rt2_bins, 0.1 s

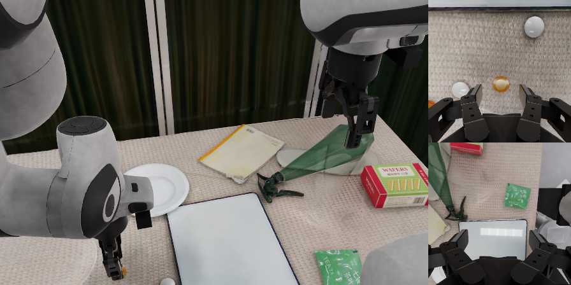R 321 -246 310, -2 -1 -100, -100 -1 2, 85. L 323 165 47, -1 0 -100, -100 -4 1, 52. Camera -184 72 726, 77 -15 -62, -20 -98 0

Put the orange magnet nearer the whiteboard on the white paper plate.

0 128 128 128 128 128 128 0 127 129 124 128 128 128 99
